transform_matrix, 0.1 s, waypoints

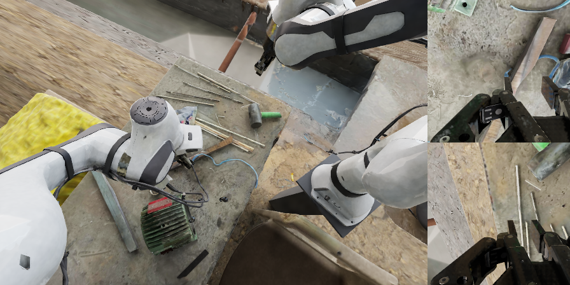R 456 -417 186, 13 2 -99, -29 96 -2, 24. L 368 -11 95, 0 0 -100, 97 25 0, 40. Camera 153 -4 756, 28 -19 -94, -56 -83 0
right matrix: -0.948 -0.292 0.128 0.456 -0.292 0.956 0.017 -0.417 -0.128 -0.021 -0.992 0.186; gripper: 0.024
left matrix: -0.245 0.970 0.004 0.368 0.969 0.245 -0.003 -0.011 -0.004 0.003 -1.000 0.095; gripper: 0.040

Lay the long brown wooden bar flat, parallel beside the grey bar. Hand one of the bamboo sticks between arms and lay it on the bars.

right matrix: -0.931 -0.363 0.047 0.489 -0.363 0.932 0.009 -0.404 -0.047 -0.008 -0.999 0.136
left matrix: 0.016 1.000 0.001 0.364 1.000 -0.016 0.006 -0.069 0.006 0.001 -1.000 0.095
